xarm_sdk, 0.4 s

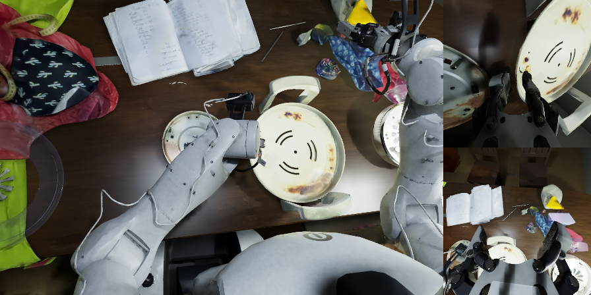R 560 -253 323, 82 10 -56, 14 -99 2, 120. L 362 -67 37, 19 -43 -88, -14 -90 41, 21. Camera 158 205 858, 22 -22 -95, -6 -97 22
right.set_servo_cartesian([560.3, -252.6, 322.9, 177.7, -56.1, 9.8])
right.set_gripper_position(850)
left.set_servo_cartesian([362.2, -66.7, 37.3, 155.4, -13.4, -2.6])
left.set_gripper_position(151)

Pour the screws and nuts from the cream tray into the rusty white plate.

left.set_servo_cartesian([364.0, -60.8, 57.3, 155.4, -13.4, -2.6])
left.set_gripper_position(155)
